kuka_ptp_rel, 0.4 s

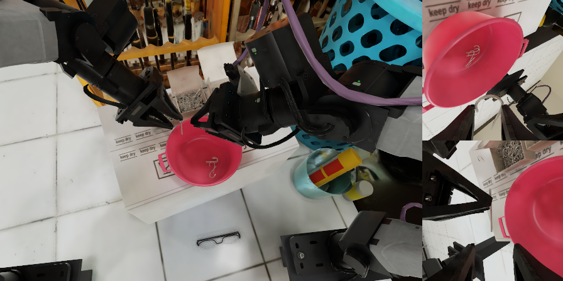R joints 39 73 48 -24 -21 58, 230 -51 175, 26 66 -70, -9 -71 -70, 31. L joints -31 109 79 -50 47 -47, 266 7 136, -27 -69 -67, 30 -72 62, 22. Camera 25 -19 539, 42 -10 -90, -11 -99 6

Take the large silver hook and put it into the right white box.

R: PTP_REL {A1 -0.07, A2 -0.05, A3 -0.17, A4 0.08, A5 -0.06, A6 -0.08}
R: GRIP(30.1)
L: PTP_REL {A1 0.06, A2 0.04, A3 0.05, A4 -0.06, A5 0.01, A6 0.06}
L: GRIP(16.5)
